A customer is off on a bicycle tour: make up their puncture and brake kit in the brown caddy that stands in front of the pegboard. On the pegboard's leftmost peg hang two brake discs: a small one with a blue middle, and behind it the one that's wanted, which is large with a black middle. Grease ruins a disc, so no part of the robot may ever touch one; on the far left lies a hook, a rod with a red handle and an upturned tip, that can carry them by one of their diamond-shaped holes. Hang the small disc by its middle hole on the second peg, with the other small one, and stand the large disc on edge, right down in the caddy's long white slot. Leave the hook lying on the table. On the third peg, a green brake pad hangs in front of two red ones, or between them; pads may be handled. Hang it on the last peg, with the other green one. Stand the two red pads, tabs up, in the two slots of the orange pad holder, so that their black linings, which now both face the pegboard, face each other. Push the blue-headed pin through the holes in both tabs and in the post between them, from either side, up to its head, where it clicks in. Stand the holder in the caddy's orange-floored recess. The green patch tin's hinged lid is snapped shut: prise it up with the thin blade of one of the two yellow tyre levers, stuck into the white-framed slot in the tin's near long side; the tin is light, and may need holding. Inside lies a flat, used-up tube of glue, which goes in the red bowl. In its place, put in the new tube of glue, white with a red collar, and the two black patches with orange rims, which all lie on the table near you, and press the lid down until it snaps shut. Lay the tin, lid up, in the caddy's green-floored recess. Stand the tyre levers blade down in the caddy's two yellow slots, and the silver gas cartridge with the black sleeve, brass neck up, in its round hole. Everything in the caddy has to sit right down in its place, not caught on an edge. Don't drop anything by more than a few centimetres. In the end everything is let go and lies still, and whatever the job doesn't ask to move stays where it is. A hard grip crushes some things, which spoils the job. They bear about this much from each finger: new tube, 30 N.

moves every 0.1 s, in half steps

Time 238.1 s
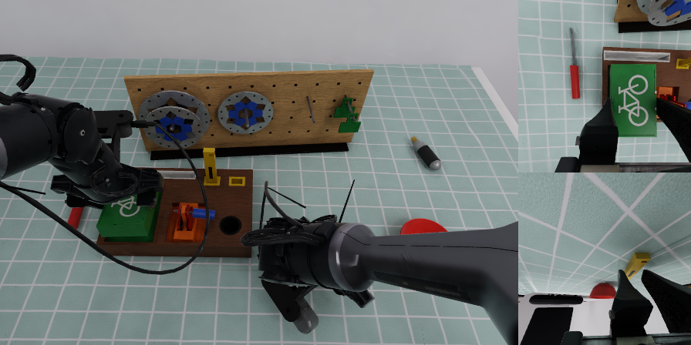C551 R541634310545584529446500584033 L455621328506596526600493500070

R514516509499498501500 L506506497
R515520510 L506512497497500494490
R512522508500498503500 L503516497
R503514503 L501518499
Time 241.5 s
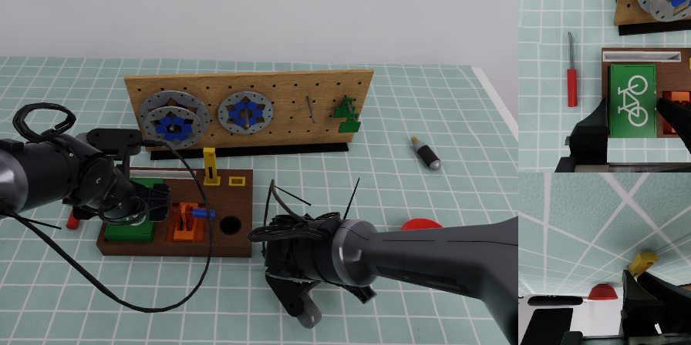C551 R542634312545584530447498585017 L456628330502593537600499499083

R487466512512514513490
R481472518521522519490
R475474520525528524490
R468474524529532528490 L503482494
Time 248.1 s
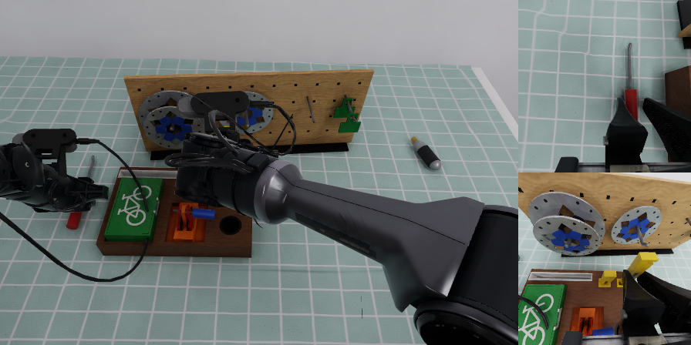C551 R494613348505567574600492500018 L428637340499590544600499503036

L497508491497498500494
L499508490497500500494
L499508490
L500506492
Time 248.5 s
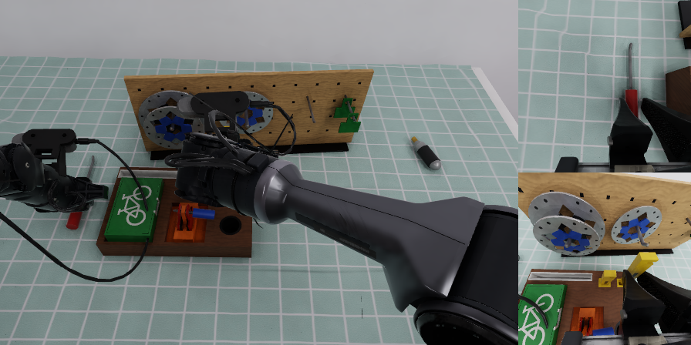C551 R494613348505567574600492500018 L428637340499590544600499504030

L502506490
L500506492
L500504494
hold
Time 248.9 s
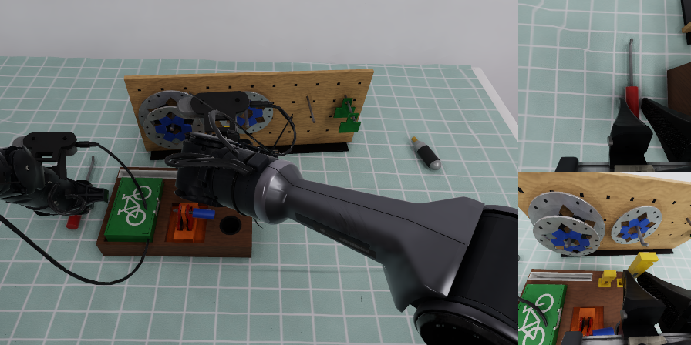C551 R494613348505567574600492500018 L428638339499590543600499503030

hold
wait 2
L500500500500498500469
L500500500500498500469
L500500500500500500483
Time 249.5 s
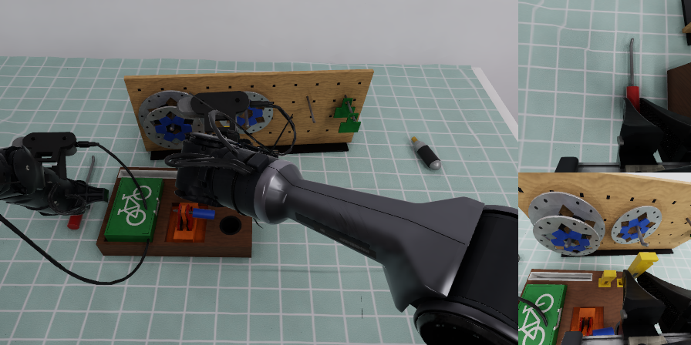C551 R494613348505567574600492500018 L428638339499590543600499504017

L500500500500500500483
L500500500500500500483
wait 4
R500504500
R500508497
R500512497
R500518497501498499490
R499510496
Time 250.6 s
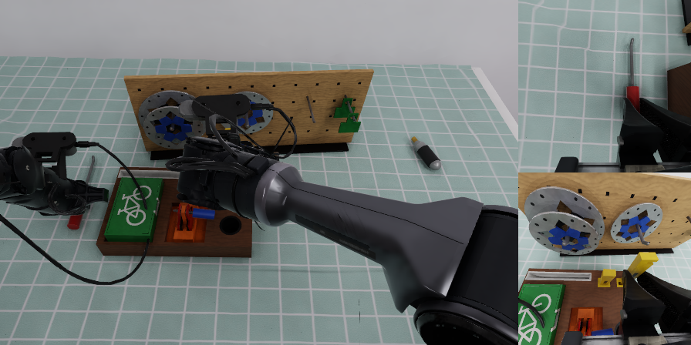C551 R494614348505566575600492500018 L428638339499590543600499504017

R500502494501498501490
R499502493
R500502492
R499510493
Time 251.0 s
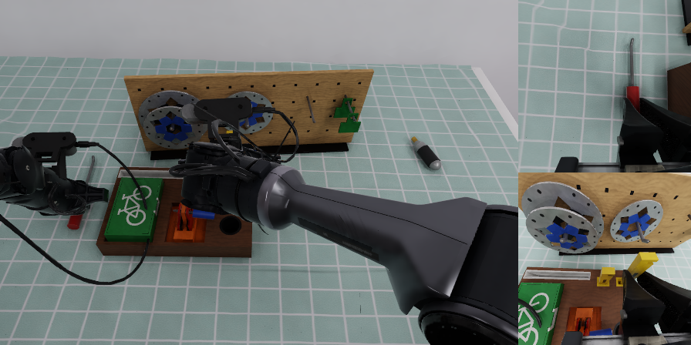C551 R495615347505566575600492501018 L428638339499590543600499504017

R499516493
R497520494
R499520496499500499490
R499520496
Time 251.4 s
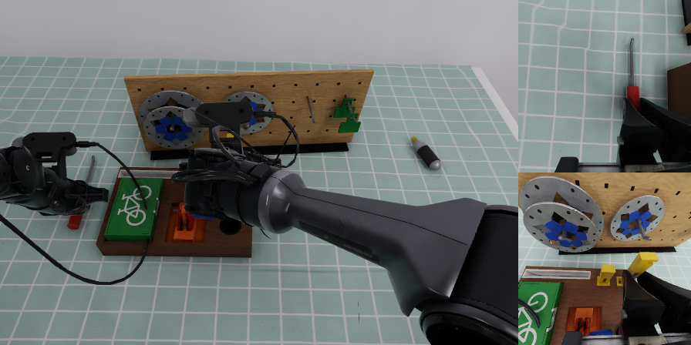C551 R495616347504566575600493501018 L428638339499590543600499504017

R499524496
R499526496
R499524496
R499520496
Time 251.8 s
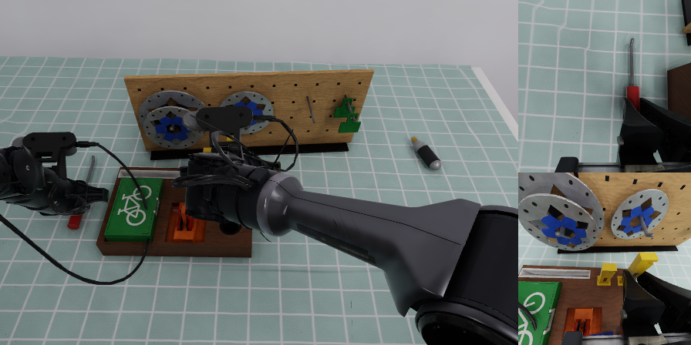C551 R495618347504566575600493501018 L428638339499590543600499504017

R500516497
R500514497
R500512497
R500510497
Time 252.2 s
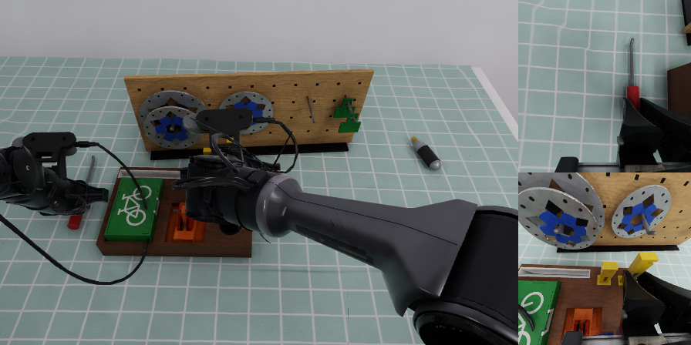C551 R495619347504566575600493501018 L428638339499590543600499504018

R500508497
R500504497
R500504497
R501504499
R500504497
R501504499
R500504497
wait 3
R500500500499502499490
R500498500496502498490
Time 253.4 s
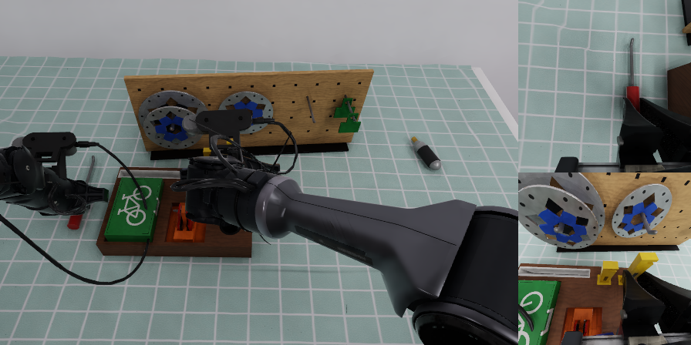C551 R495619347504566575600492501018 L428638339499590543600499504018

R497498500
R496498501
R493500501
R493500501
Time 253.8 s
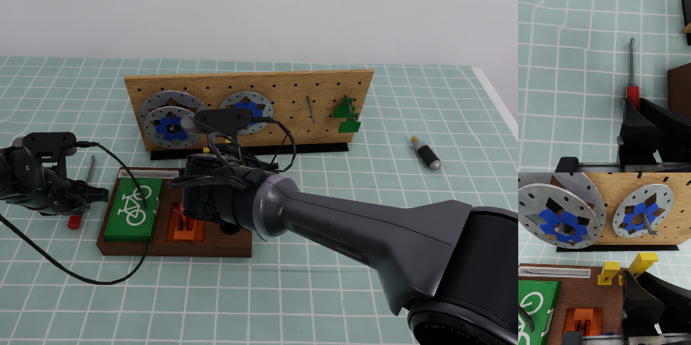C551 R494619347505566575600492501018 L428638339499590543600499504018

R493504501
R493510501501500501490
R494496503504500504490
R494482503508500509490
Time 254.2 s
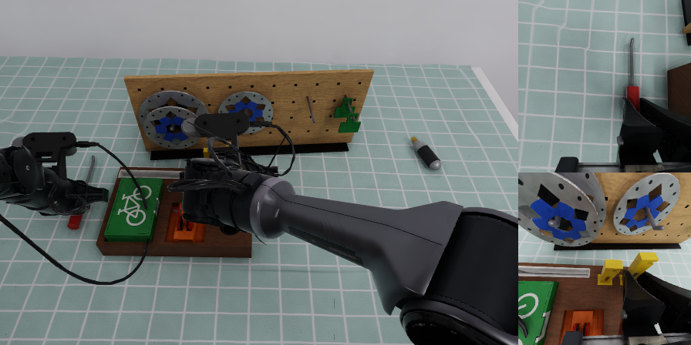C551 R494621347506566575600491500018 L428638339499590543600499504018

R499482501512500510490
R500484500515500510490
R500484500517500512490
R499484499517500512490
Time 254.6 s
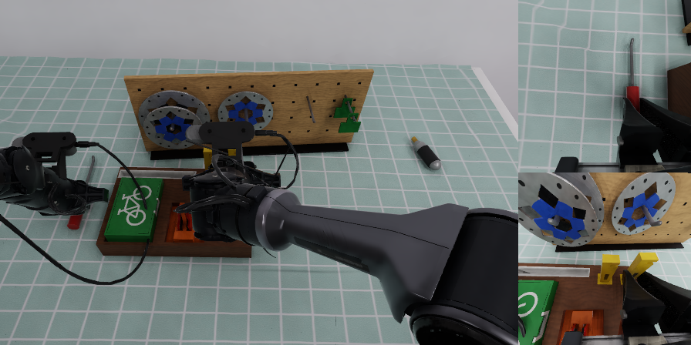C551 R495622346503562579600496500018 L428638339499590543600499504018

R499482499517500512490
R499482499515502510490
R499486501511502506490
R499492501506500503490
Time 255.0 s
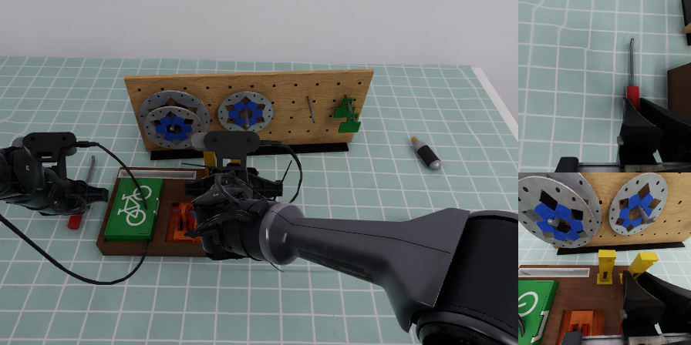C551 R495623346501557582600499499018 L428638339499590543600499504018

R498496504
R498496504
R497494503
R496494501
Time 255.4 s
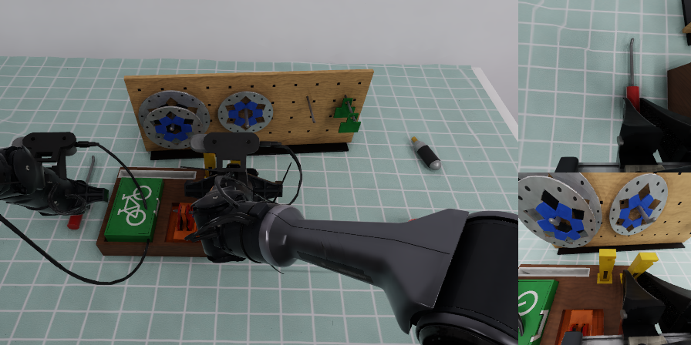C551 R495623346501556583600499499018 L428638339499590543600499504018

R496494501
R496494501
R496494501
R496496501
R496494501
R496496501
R499496501
R499496501
R499496501
R499496501
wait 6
R500498500500500500514
R500498500500500500512
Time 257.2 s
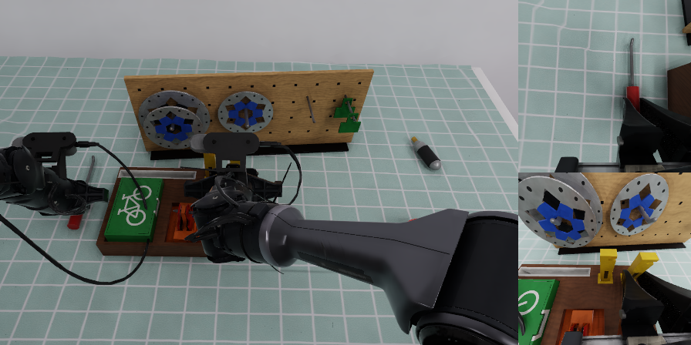C551 R495623346500557582600500500024 L428638339499590543600499504018

R500498500500500500509
hold
hold
hold
R508486488500506500500
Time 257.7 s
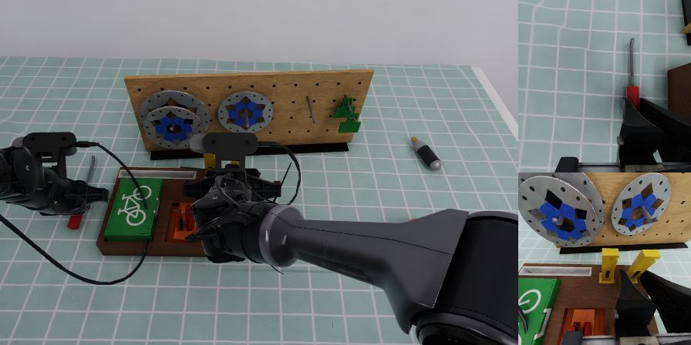C551 R494623345500557582600500500028 L428638339499590543600499504018

R514476476500508500500
R525476471497506494500
R534484469492502488500
R559496478485500481500
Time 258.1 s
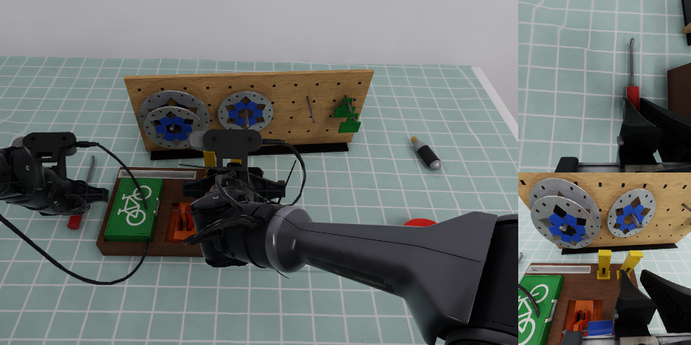C551 R496618342501557582600498500028 L428638339499590543600499504018

R583502486480502475500
R586504496478504477500
R593508500477504478514
R596510498475504479514
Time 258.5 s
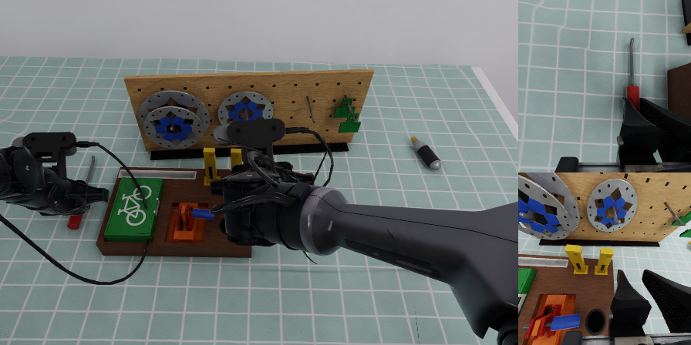C551 R509617341508565575599487500038 L428638339499590543600499504018

R601510496474504478507
R601510496472504479500
R602510498472502482500
R602510498472502485500
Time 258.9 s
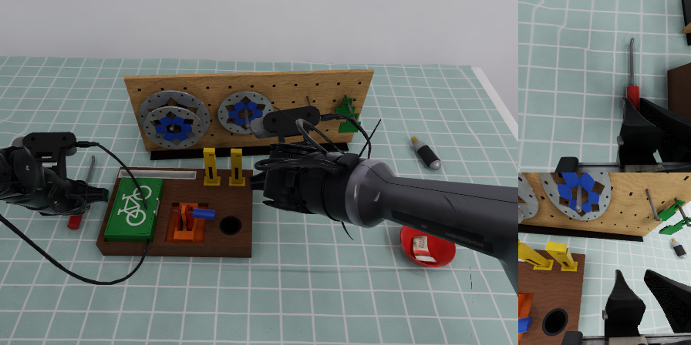C551 R524617342516574566598478501042 L428638339499590543600499504018

R572510495479502489500
R568510497479502492500
R575510496478502494500
R592510496473502492500
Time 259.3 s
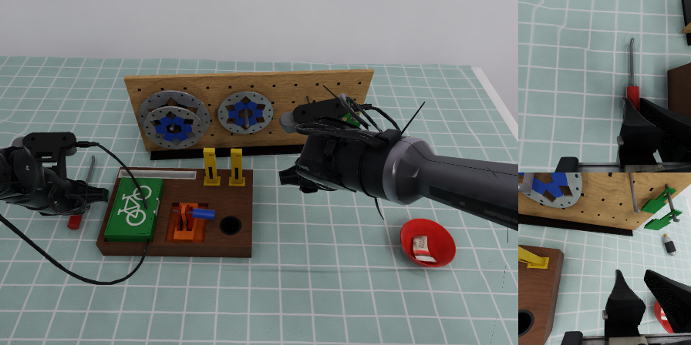C551 R535617342519579558597474503042 L428638339499590543600499504018

R598510496473504495500
R598510496475502496500
R596510495475502499500
R595510496476502501500
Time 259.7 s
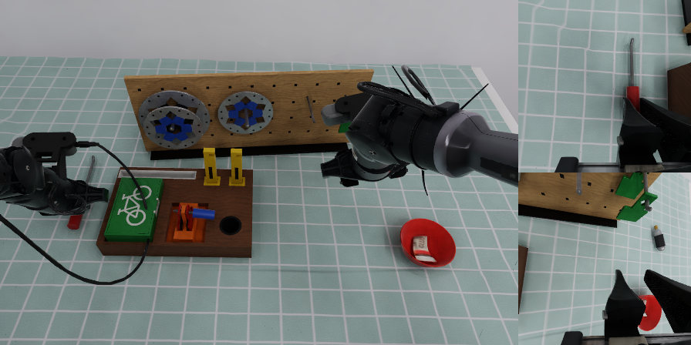C551 R551617344521586547596474505042 L428638339499590543600499504018

R592510496477502505500
R591510495477502505500
R591510498480502508500
R589510499481502509500
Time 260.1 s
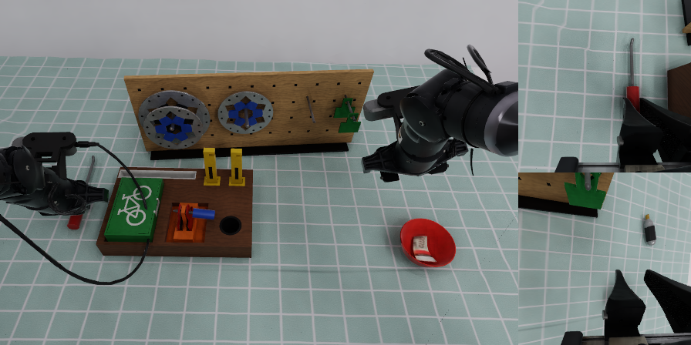C551 R566618344519591537597477506042 L428638339499590543600499504018

R586508502485502511500
R584508511488500514500
R580510521491498514500
R576512525491498514500
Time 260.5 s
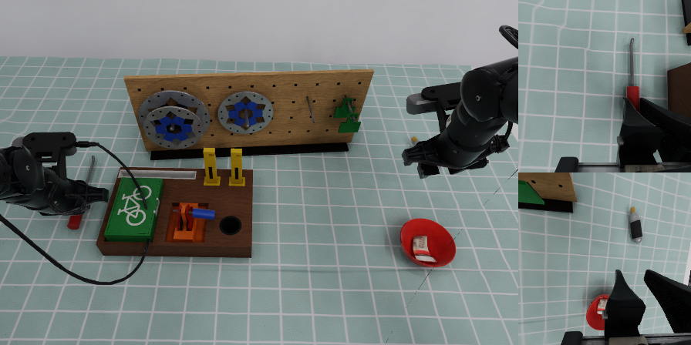C551 R581618346514594531598484506042 L428638339499590543600499504018

R562526538492492515500
R552534550494486517500
R542536551498486515500
R522538556501482516500
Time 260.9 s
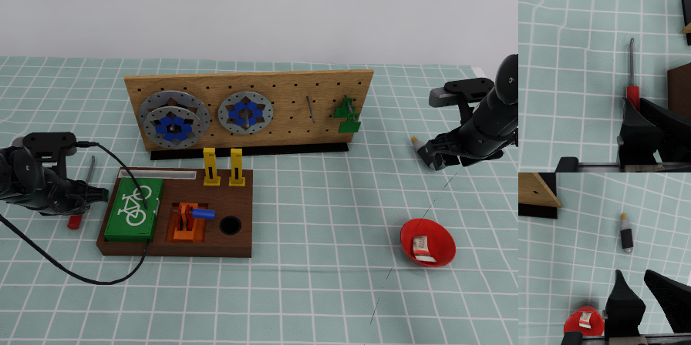C551 R590622354504595530599492513042 L428638339499590543600499504018

R509536557502480514500
R501534557504480513500
R498530548504484510500
R499522531501490507500
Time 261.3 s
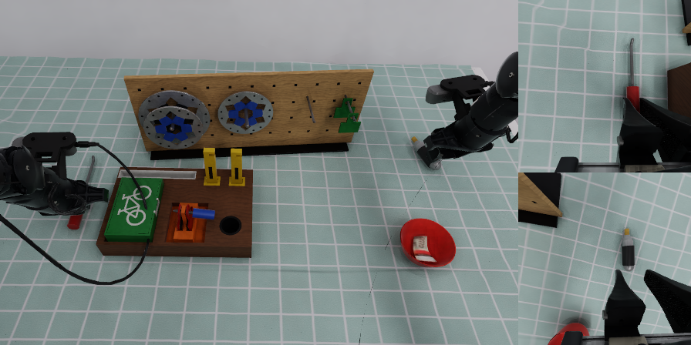C551 R590626363496595532597497523042 L428638339499590543600499504018

R498520524501492507500
R499518520501492507500
R499518520503492506500
R501516518503494506500
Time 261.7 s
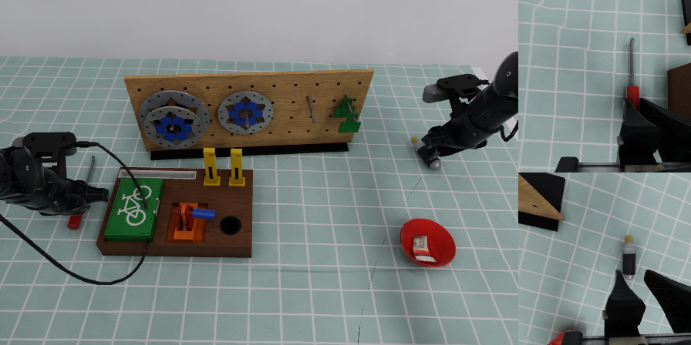C551 R590628366492594533596498528042 L428638339499590543600499504018

R501514518503494506500
R501514518503494506500
R501514518503494506500
R502514514
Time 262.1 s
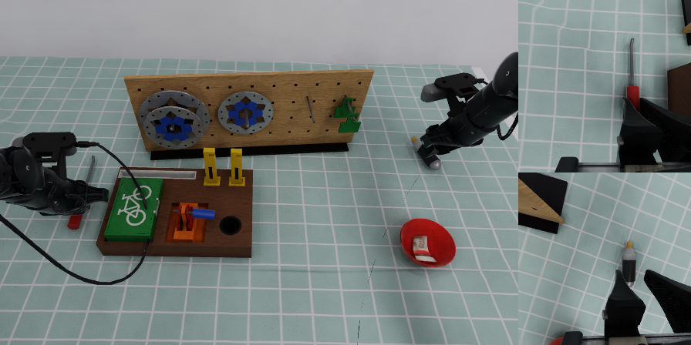C551 R590629369489593534595499531042 L428638339499590543600499504018

R503512509
R501508504
R500508500
R500506500
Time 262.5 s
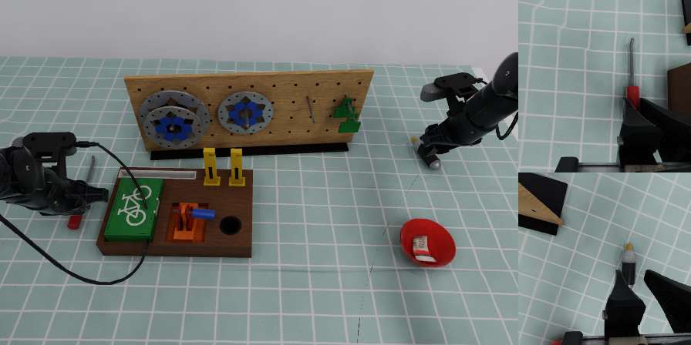C551 R590630370488593534595500532042 L428638339499590543600499504018

R501506499
R501506499
hold
hold
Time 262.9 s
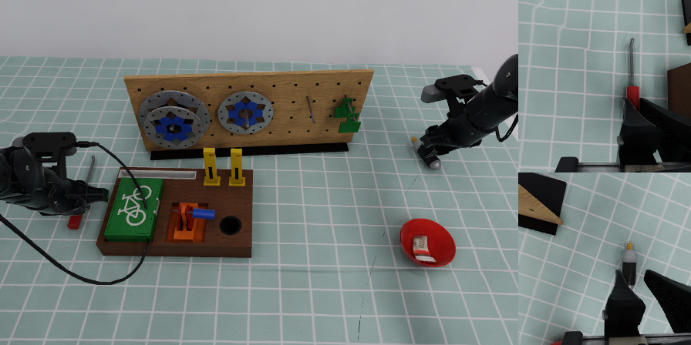C551 R590631369488593534595501531042 L428638339499590543600499504018

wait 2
R496506507501500499500
R490510515504500499500
R488516517
R489518518
R492514518
